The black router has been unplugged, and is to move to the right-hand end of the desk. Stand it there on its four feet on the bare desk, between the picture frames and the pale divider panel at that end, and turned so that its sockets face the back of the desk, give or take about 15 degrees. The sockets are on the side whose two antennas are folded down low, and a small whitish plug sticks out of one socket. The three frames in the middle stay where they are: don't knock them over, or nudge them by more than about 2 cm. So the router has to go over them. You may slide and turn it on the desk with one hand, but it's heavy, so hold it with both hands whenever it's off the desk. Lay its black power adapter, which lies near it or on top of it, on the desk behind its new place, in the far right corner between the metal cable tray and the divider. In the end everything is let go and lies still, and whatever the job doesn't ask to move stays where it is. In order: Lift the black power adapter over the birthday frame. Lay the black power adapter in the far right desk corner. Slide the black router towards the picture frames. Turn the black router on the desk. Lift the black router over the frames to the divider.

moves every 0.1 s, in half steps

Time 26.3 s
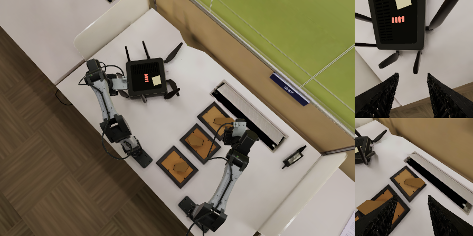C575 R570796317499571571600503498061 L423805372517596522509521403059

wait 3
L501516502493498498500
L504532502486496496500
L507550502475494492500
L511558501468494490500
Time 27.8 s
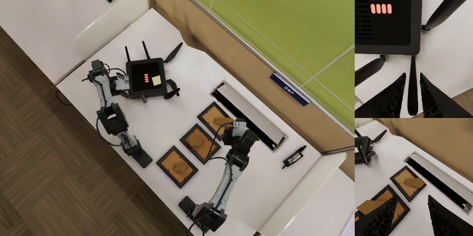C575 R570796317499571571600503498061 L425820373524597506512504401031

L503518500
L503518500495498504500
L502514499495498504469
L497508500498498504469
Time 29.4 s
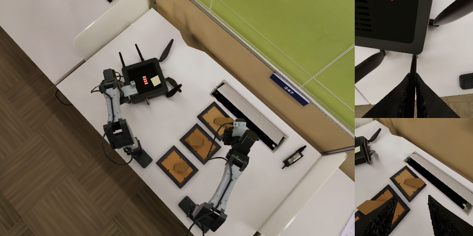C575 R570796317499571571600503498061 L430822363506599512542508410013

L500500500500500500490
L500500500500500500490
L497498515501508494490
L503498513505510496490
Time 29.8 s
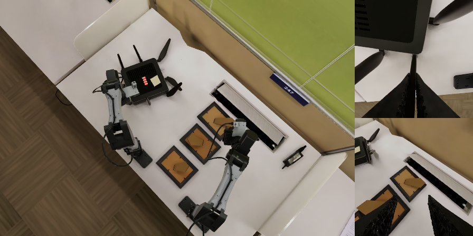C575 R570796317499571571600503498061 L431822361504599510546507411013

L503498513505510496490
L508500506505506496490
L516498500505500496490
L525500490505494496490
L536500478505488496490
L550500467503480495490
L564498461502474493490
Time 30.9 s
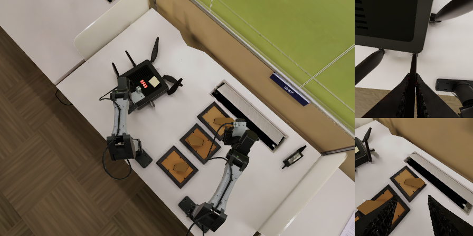C575 R570796317499571571600503498061 L438822350494599509565510425013

L583496491507486484490
L500500500500500500490
L500500500
L486500514503508497490
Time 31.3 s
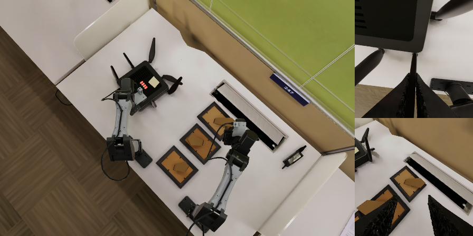C575 R570796317499571571600503498061 L440822348493600506569510428013

L490500513503508497490
L492500512503508497490
L494500512504506499490
L494498512504506499490
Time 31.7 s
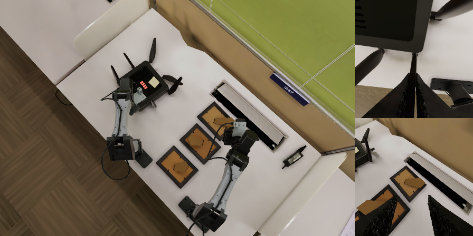C575 R570796317499571571600503498061 L440822348494600506568509427013

L494498512504506499490
L499492511504504499490
L503484510502502499490
L515478509499496496490
L525472505498488494490
L538474502499482493490
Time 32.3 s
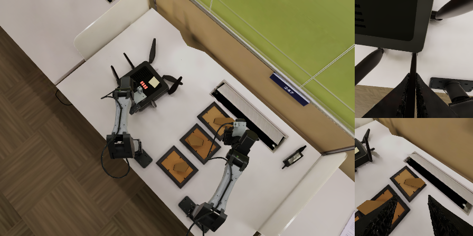C575 R570796317499571571600503498061 L441822348494600502570506429013

L552474504502478490490
L559474506506476492490
L561474512509474492490
L565474517511474491490
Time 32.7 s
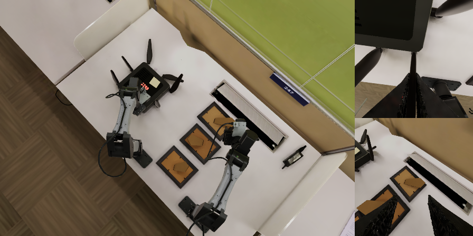C575 R570796317499571571600503498061 L447822345492600496578504437013

L566474524515474490490
L569474531518476490490
L571474540520476489490
L576474549522476490490
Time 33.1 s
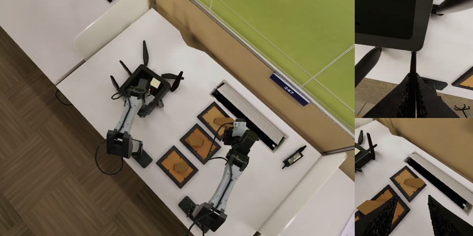C575 R570796317499571571600503498061 L454822341490599492585504448013

L580474556524476488490
L583476564528476487490
L588476573530476486490
L591478580534474485490
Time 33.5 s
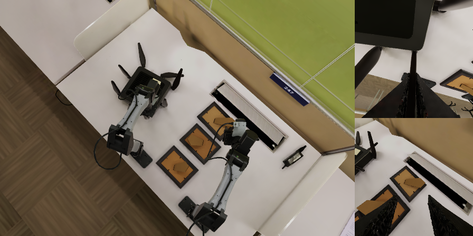C575 R570796317499571571600503498061 L461821339488598486591505459013

L596478589536474484490
L598478595539474484490
L599476603541472484490
L600476607543472483490
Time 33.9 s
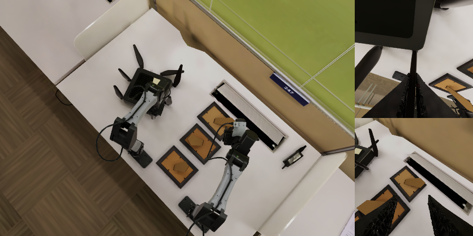C575 R570796317499571571600503498061 L470821339487597482595507471013

L598476611546472483490
L596476618547472485490
L595476624548474486490
L592476629550474488490
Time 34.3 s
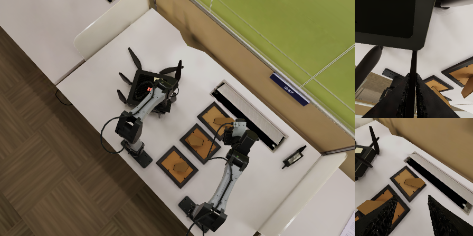C575 R570796317499571571600503498061 L480821341489597478599508485013

L571480625552482488490
L568484631554484490490
L568484638555484491490
L559484635555488491490
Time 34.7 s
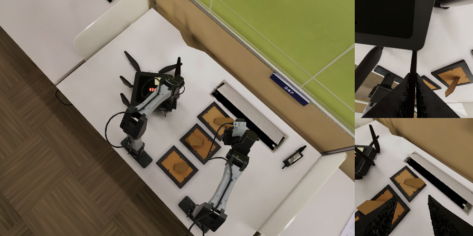C575 R570796317499571571600503498061 L488820343491597475600508497013

L558486638556486493490
L558488644557488495490
L549490643559492496490
L549492649560492498490
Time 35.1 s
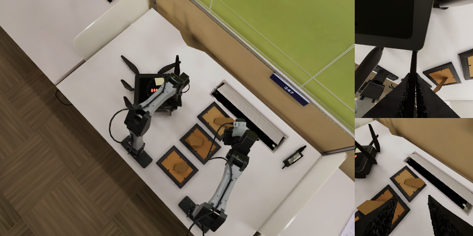C575 R570796317499571571600503498061 L494819344494596473599508506013

L535496644560498498490
L538496652560496500490
L529500647561500499490
L533500654561496502490
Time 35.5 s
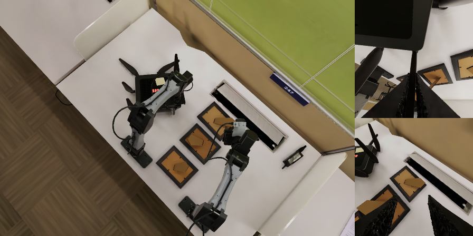C575 R570796317499571571600503498061 L498818346495596472599509513014

L522502647561500502490
L516502647561504502490
L516502649562502504490
L512502648562504504490
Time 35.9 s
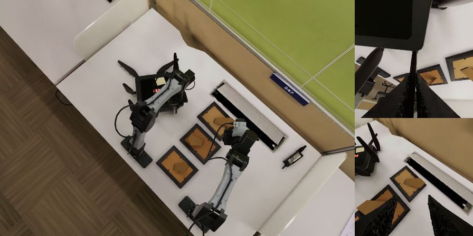C575 R570796317499571571600503498061 L502818348496596472598509518014

L509502645562506504490
L510502649562504506490
L509502647562504506490
L514502654562500506490
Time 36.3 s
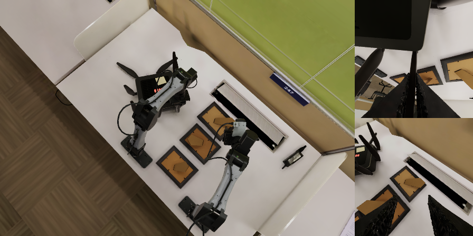C575 R570796317499571571600503498061 L505818350497596473597509522014

L503502647560504508490
L506502650560502508490
L498502643559504509490
L498500643557504510490
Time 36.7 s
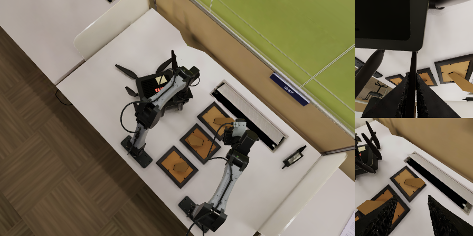C575 R570796317499571571600503498061 L508819354499597474596508527014

L494498642557504510490
L493496640556504511490
L487494629554506513490
L483492628553506511490
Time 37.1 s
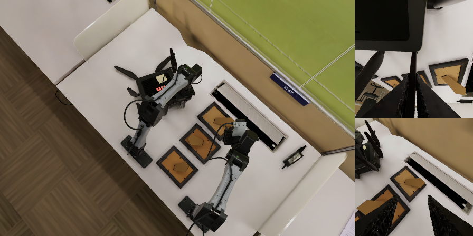C575 R570796317499571571600503498061 L511820358500597476595508531014

L482490623551506512490
L482490623550504514490
L479490620548504515490
L473488612547508513490
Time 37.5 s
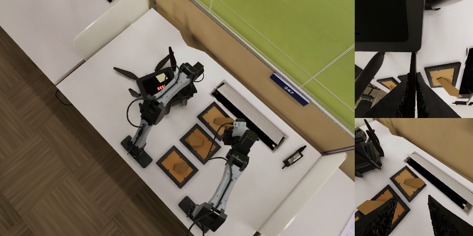C575 R570796317499571571600503498061 L514820361501598479594507534014

L465486603545510515490
L464486599545512515490
L463486597544512513490
L461486598544512513490
L461486598544512513490
L463486597544512513490
L463486597544512513490
L463486597544512513490
L463486597544512513490
L463486597544512513490
L463486597544512513490
L463486597544512513490
L500500500500500500490
hold
L498500504
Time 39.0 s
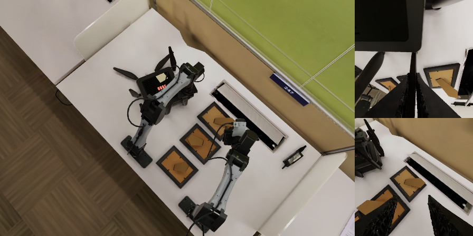C575 R570796317499571571600503498061 L514821361500598479593507536014

L498496510
L496496511
L496494511
L496494511504502499540
L498496510504504499540
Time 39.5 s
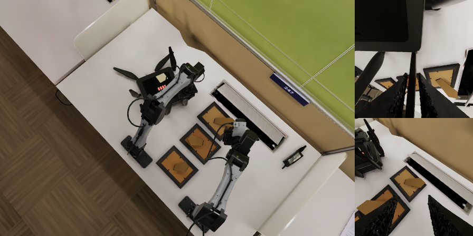C575 R570796317499571571600503498061 L515821362501598480593507536038

L496494508502504499535
L495494504500502500508
L496494501
L494496499
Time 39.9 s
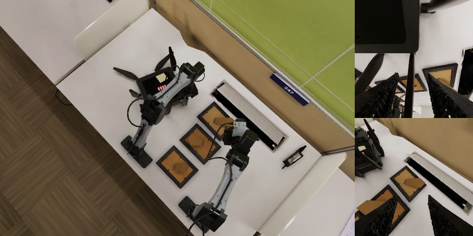C575 R570796317499571571600503498061 L515821362501598481594505534059

L493498498
L493498498
L492480496502506493500
L491464495506512482500
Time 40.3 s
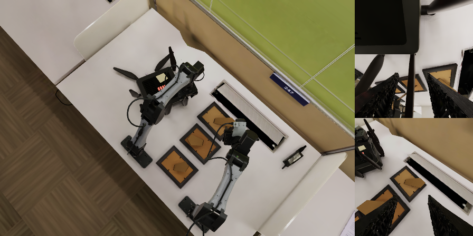C575 R570796317499571571600503498061 L514821363501598481594505533059

L483434495512524464500
L479400494520534448500
L466382499528548433500
L453384499532562428500
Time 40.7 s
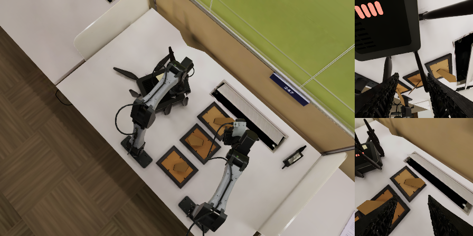C575 R570796317499571571600503498061 L506809364517598487597485519059

L438418499537570431500
L432448502541576436500
R483500514 L434470502550580441500
R466500525 L440472505560580441500
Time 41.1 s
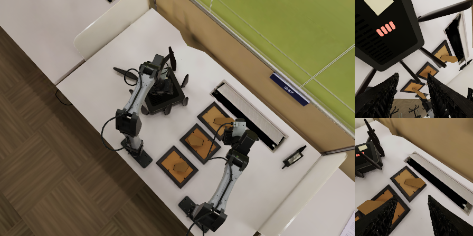C575 R568796318498571571600503499061 L488804363538592491591461488059

R435500547502492499500 L444470510572578446500
R418500564503486497500 L444464510582576449500
R405502583505478496500 L443462513587574458500
R399504595506474498500 L440462512589572464500
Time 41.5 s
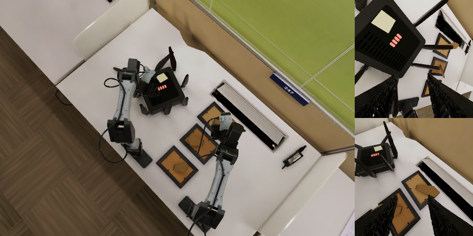C575 R552795326488569571599503513061 L472803364554584503575454451059

R397504605506470498500 L439462514591568472500
R393504606507466499500 L435464509592564480500
R391502604509466498500 L431462507592558487500
R386504601510464500500 L425462507593554494500
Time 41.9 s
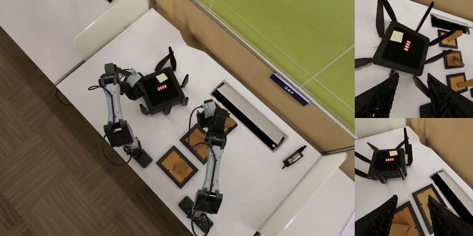C575 R533795342476567570595502531061 L455801367561577519557474422059

R393514590507470499500 L424466505587550499500
R402520582504476499500 L424472502578546501500
R432538563503486500500 L450490502554536497500
R457550548502494499500 L471506508533526493500
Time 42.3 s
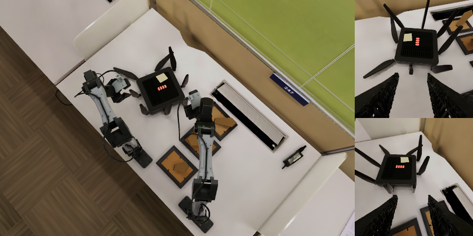C575 R518797352467565569590501543061 L439801367561573531544502410059

R481546531 L499502508521518491500
R493536523 L513490507517512489500
R498534517 L518480506514506489500
R500536513 L519480505511502488500
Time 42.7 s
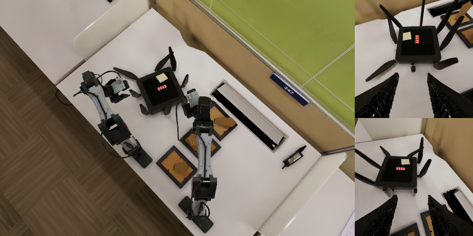C575 R516797354466563570590500544061 L438803368562572530538506408059

R499538511494502499500 L518480506510500487500
R499540511494502499500 L517480505509500485500
R499536508493502501500 L517482505508500488500
R501526504494502499500 L514486501505500491500
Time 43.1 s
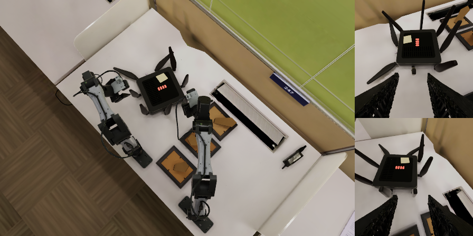C575 R516802356466564569590501544061 L439802369565569532538507408059

R501512502 L510490500502500493500
L506494498
L505498496
L502500496
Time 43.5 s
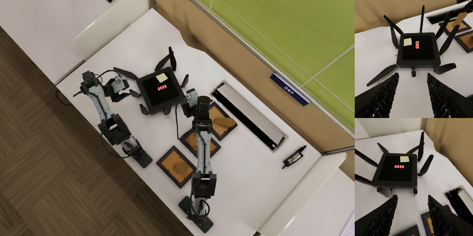C575 R516803356467565568590501543061 L440801369567567533538507408059

hold
hold
R499516506499502498500 L502522499
R496532511 L501542502500498503500
R494560521493500498500 L503570507
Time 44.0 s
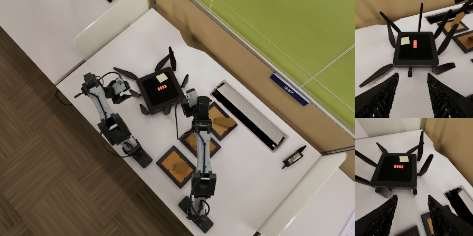C575 R516804356467565568590501543061 L441805367568566531538503408059

R490580529490500498500 L501584520506496508500
R490586532493500498500 L504586530508496509500
R489572534 L507584541509496511500
R491542533 L508570545509498511500
